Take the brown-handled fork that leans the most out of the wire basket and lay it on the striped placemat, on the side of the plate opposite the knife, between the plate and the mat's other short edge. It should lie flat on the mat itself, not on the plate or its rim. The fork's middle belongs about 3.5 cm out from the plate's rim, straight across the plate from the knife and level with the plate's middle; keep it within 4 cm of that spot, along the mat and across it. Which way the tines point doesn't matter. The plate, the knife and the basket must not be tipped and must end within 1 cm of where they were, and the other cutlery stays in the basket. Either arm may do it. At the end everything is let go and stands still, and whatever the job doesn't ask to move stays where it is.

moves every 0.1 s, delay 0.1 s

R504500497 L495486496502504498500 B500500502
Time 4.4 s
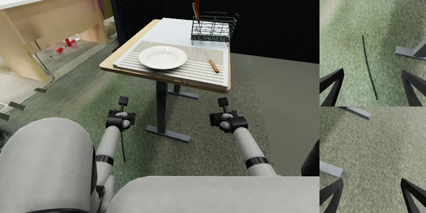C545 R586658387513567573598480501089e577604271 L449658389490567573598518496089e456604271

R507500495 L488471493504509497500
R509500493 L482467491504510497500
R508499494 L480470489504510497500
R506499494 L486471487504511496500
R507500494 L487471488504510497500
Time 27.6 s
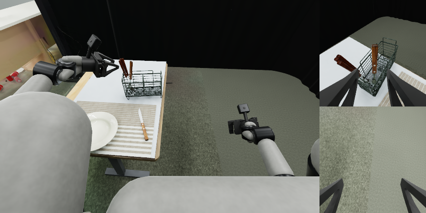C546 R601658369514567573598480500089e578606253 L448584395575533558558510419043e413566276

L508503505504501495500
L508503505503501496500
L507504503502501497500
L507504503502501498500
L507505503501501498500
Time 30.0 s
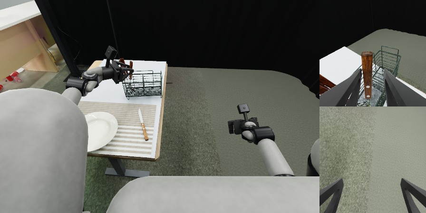C546 R601658369514567573598480500089e578606253 L463593404579519559558511419033e425576284

L504499506
L501501504
L499499503500499500494
L498499502500499500494
L499498501500499500488
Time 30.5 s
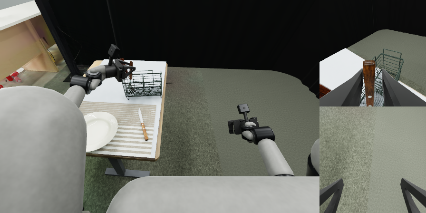C546 R601658369514567573598480500089e578606253 L465593406578519559558511420026e427576286

L499499501500499500488
L498499501500499500489
L498499501500499500492
L499499500500500500492
L499499500500500500493
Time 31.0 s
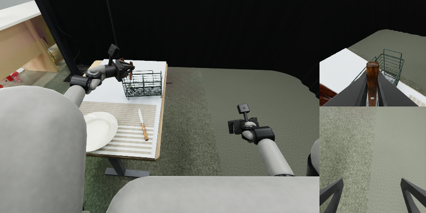C546 R601658369514567573598480500089e578606253 L465592406578519560559511420013e427576286

L499499500500500500495
L499499500500500500504
L501494500
L502489500
L504477500
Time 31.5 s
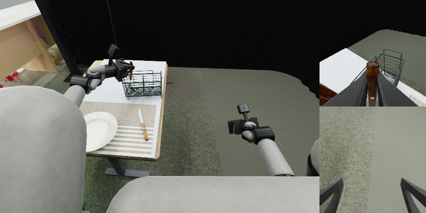C546 R601658369514567573598480500089e578606253 L465592406578519560559510420012e427575287

L505464501
L506455501
L507452501
L507451500
L506449501
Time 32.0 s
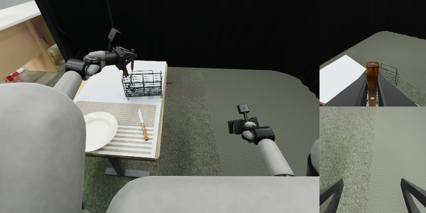C546 R601658369514567573598480500089e578606253 L469576406578520559558510419012e424571287

L506449501
L507449500
L504467500
L500486500
L498500500
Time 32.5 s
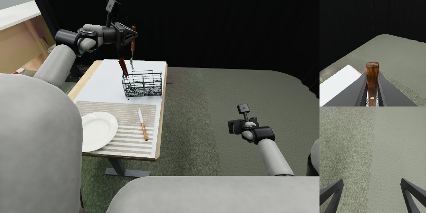C546 R601658369514567573598480500089e578606253 L472555407578519559558512419012e423563290

L498502500
L498501500
L498501500
L498501500
hold
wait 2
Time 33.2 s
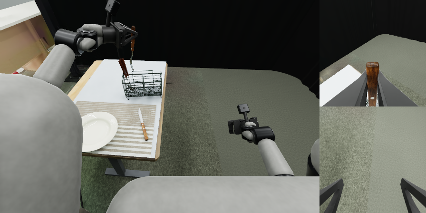C546 R601658369514567573598480500089e578606253 L472555407578519559558512420012e422562289

hold
L486499494496498503500
L472499489493496506500
L463496487493495509500
L477494492497497506500
L480498490496497506500
L477502487494496507500
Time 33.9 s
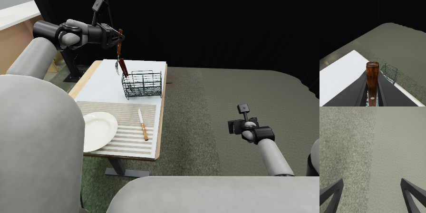C546 R601658369514567573598480500089e578606253 L459557403571533562564509423012e416557285

L469503486493495508500
L467506487492493508500
L470510486492493507500
L472509487493493507500
L471512487492493507500
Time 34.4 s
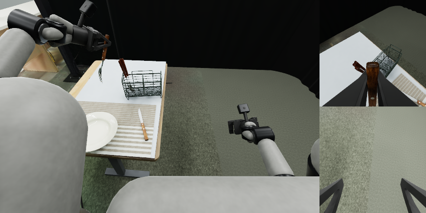C546 R601658369514567573598480500089e578606253 L444561397559550564571507430012e410551279

L472513487492492506500
L474511488493492506500
L474514488492493506500
L474515488491492505500
L475515489492492505500
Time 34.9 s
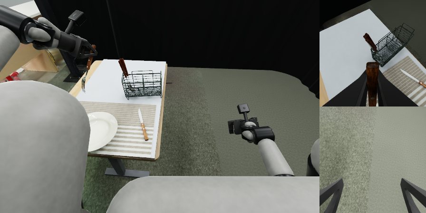C546 R601658369514567573598480500089e578606253 L428569390542566562580505441012e407546274

L476518489492492505500
L474521488491491504500
L475520488491492504500
L476520489492492504500
L475522489491491504500
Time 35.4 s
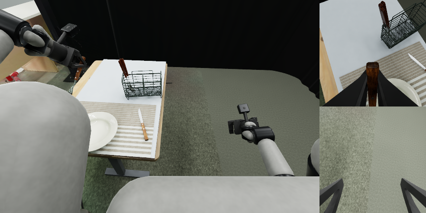C546 R601658369514567573598480500089e578606253 L417579385530576557587502451012e406544273

L475520490492491504500
L477522490492491503500
L479520491492492503500
L478523491492491502500
L482525492492492501500
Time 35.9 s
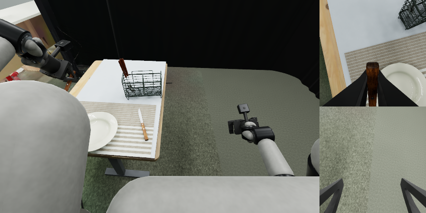C546 R601658369514567573598480500089e578606253 L403592378516586548594502466012e407545273

L482525493493492501500
L484526493493492501500
L491514497496495501500
L493516498496496500500
L488521497495494500500
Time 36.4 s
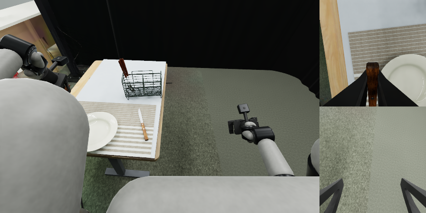C546 R601658369514567573598480500089e578606253 L394604374508592538598500479012e409548277

L486529494493493500500
L495520497495496499500
L500519500497498498500
L497522502498497499500
L494531499497496499500
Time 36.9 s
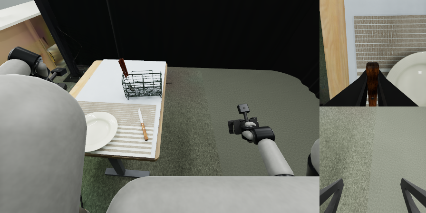C546 R601658369514567573598480500089e578606253 L386616371503595530599501490012e412552281

L501523500498498499500
L505519503499500499500
L503520505
L503524505
L506522506
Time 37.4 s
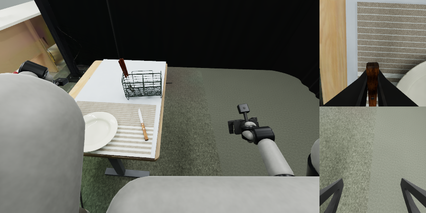C546 R601658369514567573598480500089e578606253 L383629369501596527600501494012e416556285

L508519507
L508514506
L507510506
L507507507
L506506506
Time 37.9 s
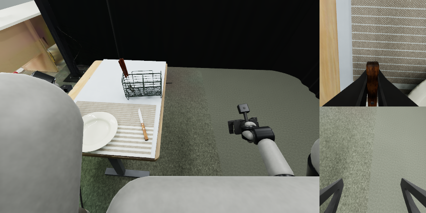C546 R601658369514567573598480500089e578606253 L384638370501597526600501494012e420560288

L507505506
L506505506
L506505506
L506505506
L506502506
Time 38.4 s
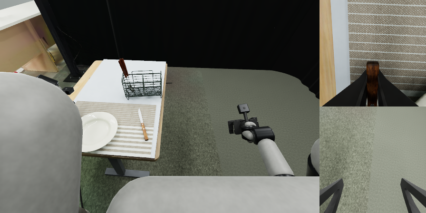C546 R601658369514567573598480500089e578606253 L384642370501597526600501494012e422561290

L506499506
L506497506
L506497505
L506497506
L505497505
L505497504
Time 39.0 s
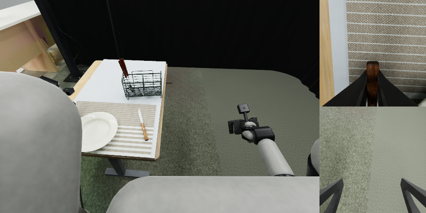C546 R601658369514567573598480500089e578606253 L384643370501597526600501494012e422561290

L503497503
L501498501
hold
hold
L500499500499499500524
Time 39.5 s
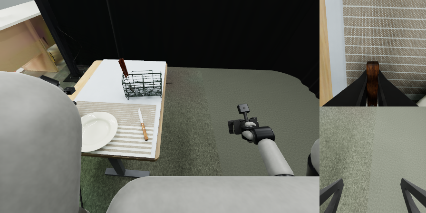C546 R601658369514567573598480500089e578606253 L385642371502596527600500493012e422561290

L500499500500500500524
L501498501500500500517
hold
L498500498
L498500498
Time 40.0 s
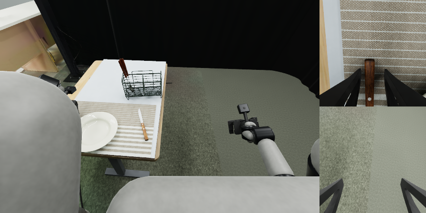C546 R601658369514567573598480500089e578606253 L386642372503596527600499493035e422561290

L499500499
L498479493500500500507
L500456489500500500507
L491444476500500502512
L484448463500499503509
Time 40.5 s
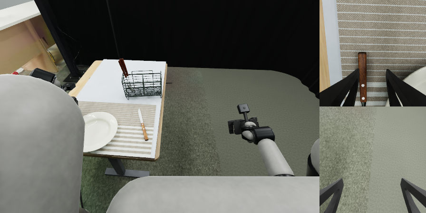C546 R601658369514567573598480500089e578606253 L389631370505596528600497492043e416558284

L487462450498499502511
L489471444497499502507
L491487462496499502500
L492502481495500503500
L500507493
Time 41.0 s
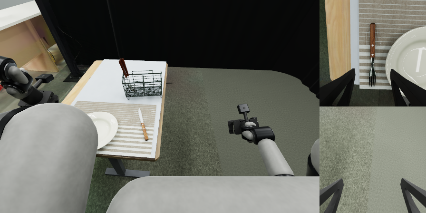C546 R601658369514567573598480500089e578606253 L384613353503596528600499493054e403547264

L501501498
hold
hold
hold
hold
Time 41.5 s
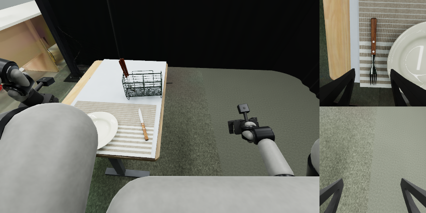C546 R601658369514567573598480500089e578606253 L384615352502596526600500493054e403548264

hold
hold
hold
hold
hold
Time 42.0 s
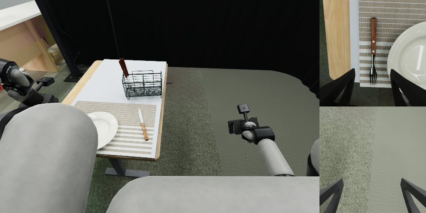C546 R601658369514567573598480500089e578606253 L384615352502596526600500493054e403548264

hold
hold
hold
hold
hold
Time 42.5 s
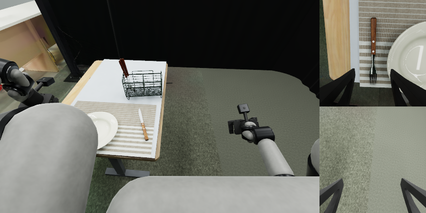C546 R601658369514567573598480500089e578606253 L384615352502596526600500493054e403548264

done
